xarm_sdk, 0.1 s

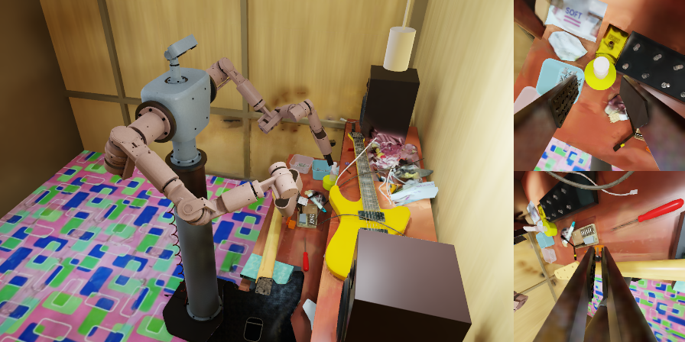R 541 -127 225, 10 51 -85, -7 -85 -52, 6. L 582 346 165, 33 19 -92, 49 -87 0, 52. Camera 781 -1244 1170, -28 78 -56, 94 34 0
right.set_servo_cartesian([540.5, -126.6, 224.6, -148.6, -2.6, -6.3])
right.set_gripper_position(63)
left.set_servo_cartesian([581.9, 346.3, 165.3, -179.8, -22.5, 29.5])
left.set_gripper_position(537)

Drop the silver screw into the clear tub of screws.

right.set_servo_cartesian([508.4, -51.2, 248.7, -143.3, -1.7, -3.1])
right.set_gripper_position(0)
left.set_servo_cartesian([582.0, 346.6, 165.3, -179.7, -22.5, 29.5])
left.set_gripper_position(541)
